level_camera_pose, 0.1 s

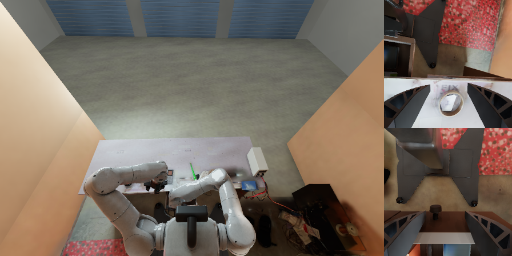R -92 1274 233, 0 100 -9, -100 0 -4, 57. L -250 1088 320, -30 95 -12, -93 -32 -17, 64. Camera 1246, 1 78 62, 100 -1 0
R477818308500600491400500496057 L438772330470595488407468483064

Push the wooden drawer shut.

R477818313500600491400500497058
